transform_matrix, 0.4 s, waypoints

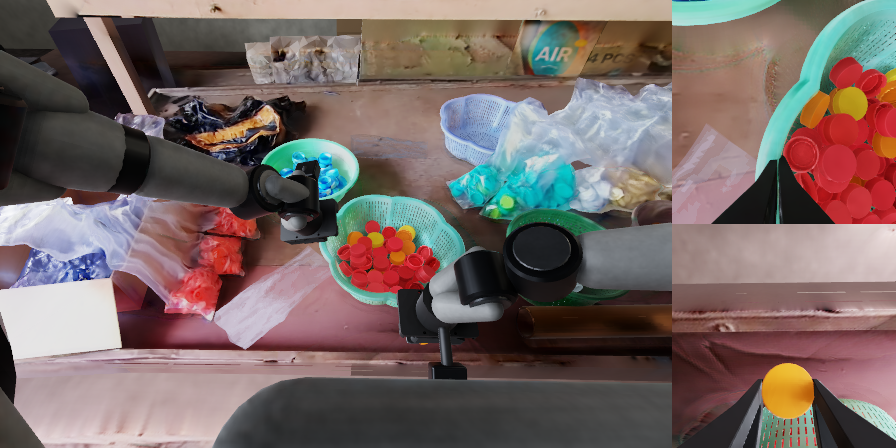R 304 -74 69, 16 0 -99, 1 100 0, 30. L 501 87 86, 46 -31 -83, -11 -95 30, 1. Base. Camera 62 59 564, 69 1 -72, 2 -100 0
right matrix: -0.987 0.010 0.158 0.304 0.010 1.000 -0.003 -0.074 -0.158 -0.002 -0.987 0.069; gripper: 0.030
left matrix: 0.881 -0.109 0.459 0.501 0.046 -0.948 -0.315 0.087 0.470 0.299 -0.831 0.086; gripper: 0.001
base: 0.000 0.000 0.000

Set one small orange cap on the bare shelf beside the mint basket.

right matrix: -0.981 0.004 0.196 0.306 0.005 1.000 0.001 -0.073 -0.196 0.002 -0.981 0.046; gripper: 0.026
left matrix: 0.881 -0.110 0.459 0.501 0.046 -0.948 -0.314 0.087 0.470 0.298 -0.831 0.086; gripper: 0.000
